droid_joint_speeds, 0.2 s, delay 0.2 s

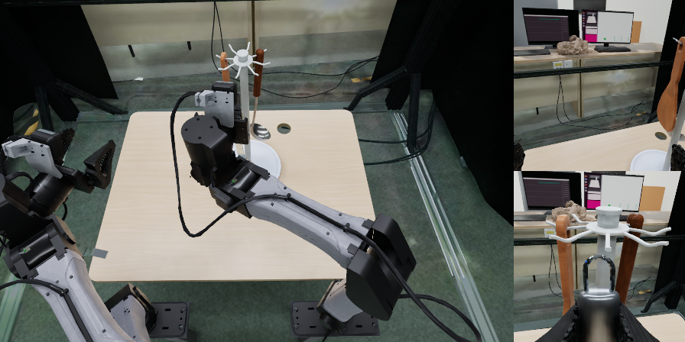R joints 53 88 74 11 63 0, 370 3 385, 98 -20 -3, -19 -98 5, 21. L joints 42 45 46 -2 62 -1, 271 273 380, 94 -34 -1, -34 -94 2, 93. Camera -101 -47 861, 53 0 -85, -1 -100 -1

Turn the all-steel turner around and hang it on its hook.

[-0.01, 0.00, -0.02, 0.06, -0.01, -0.05, 1.00, 0.00, 0.00, 0.00, 0.00, 0.00, 0.00, 0.00]
